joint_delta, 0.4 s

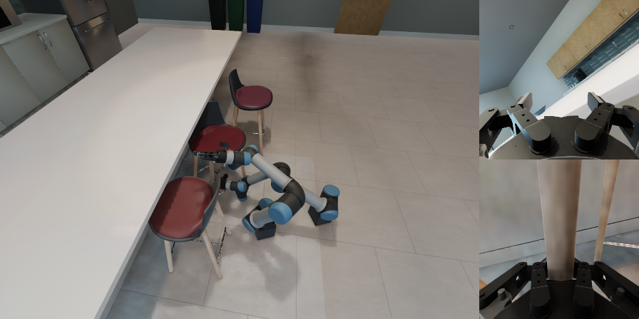R joints -121 -28 73 -210 -92 9, 360 601 279, 52 81 -26, 81 -57 -15, 15. L joints -150 -118 111 -206 -37 66, 53 665 918, 3 94 33, 79 18 -58, 85. Camera -834 661 1746, 68 -17 -71, -25 -97 0

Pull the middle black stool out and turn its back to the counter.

R503479538483506499500 L500500500500500500499
